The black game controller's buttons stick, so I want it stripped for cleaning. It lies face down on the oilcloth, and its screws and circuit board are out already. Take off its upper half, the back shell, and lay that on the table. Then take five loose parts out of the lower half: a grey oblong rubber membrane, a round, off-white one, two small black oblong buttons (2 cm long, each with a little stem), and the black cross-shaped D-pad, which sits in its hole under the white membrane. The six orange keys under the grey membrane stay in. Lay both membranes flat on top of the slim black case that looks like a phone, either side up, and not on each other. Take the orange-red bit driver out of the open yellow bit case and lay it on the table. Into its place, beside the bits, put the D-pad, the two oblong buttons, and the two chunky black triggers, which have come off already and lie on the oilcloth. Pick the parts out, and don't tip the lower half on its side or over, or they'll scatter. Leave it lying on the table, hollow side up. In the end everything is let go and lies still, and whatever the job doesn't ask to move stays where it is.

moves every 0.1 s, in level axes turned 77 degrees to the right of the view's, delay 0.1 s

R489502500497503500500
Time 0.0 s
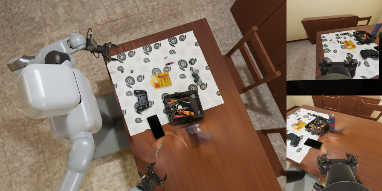C563 R606654312474581553588496548090e631565184 L414656287514560579599498483090e427611144

R478504500495506499500
R452505502491509499500e518477539
R436507502488512499500e527458570
R424516495483512498500e529470596
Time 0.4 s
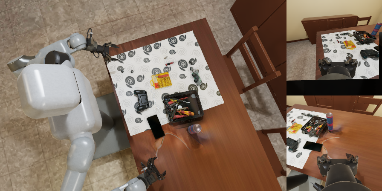C563 R598655313482585550594499535090e635564192 L414656287514560579599498483090e427611144

R418520491481513498500e525506612
R413519491480514498500e515536627
R407517492480515498500e499554641
R403517492479516498500e479560651
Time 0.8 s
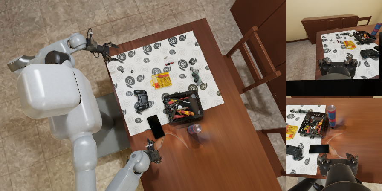C563 R577660313493593536599501514090e641562226 L414656287514560579599498483090e427611144

R400516491478515498500e456557651
R407513494482505499500e447542625
R418510499486495500500
R441508502493479501500
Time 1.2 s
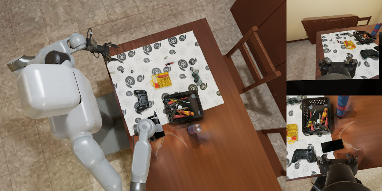C563 R542666310500599510600500499090e629579272 L414656287514560579599498483090e427611144

R457507503497468502500
R465508500498466503500e481488525
R467508501498466503500e480482526
R471506503499466501500
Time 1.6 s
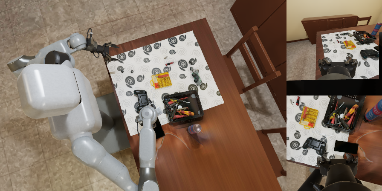C563 R528669310493600504592505539090e618578286 L414656287514560579599498483090e427611144

R469506503499466502500
R475505508500463500500e415365542
R480505511501459499500e407387531
R481506512502457498500e409419522
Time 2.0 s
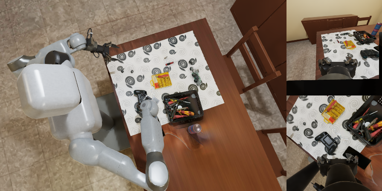C563 R513673308485599496567513573090e601552299 L414656287514560579599498483090e427611144

R479507509501456498500e421453516
R478508507500463498500e438479512
R477508504499471500500
R482506502500480501500
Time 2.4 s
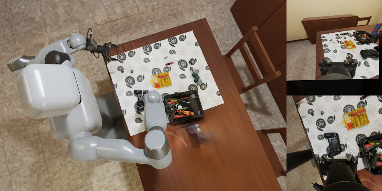C563 R504675310488599489519514597090e575533306 L414656287514560579599498483090e427611144

R488505500500487500500e466489501
R493502499500493500500e474488499
R501500503501497498500
R501500502
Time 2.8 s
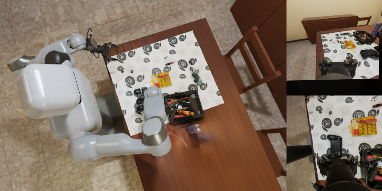C563 R500677310489598486503514599090e565531307 L414656287514560579599498483090e427611144

hold
hold
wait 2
R493500499
R485501497
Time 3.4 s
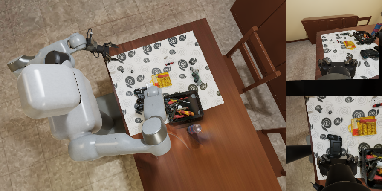C563 R500677311490599486504514599090e563531307 L414656287514560579599498483090e427611144

R480505495
R480508494e474500501
R488514495e477503502
R497519499
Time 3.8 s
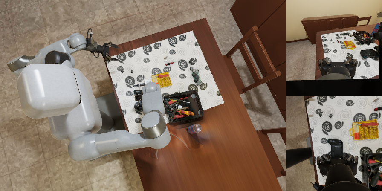C563 R493678309490598486503514599090e558533308 L414656287514560579599498483090e427611144

R501523499
R501523498
R501520498
R500518498
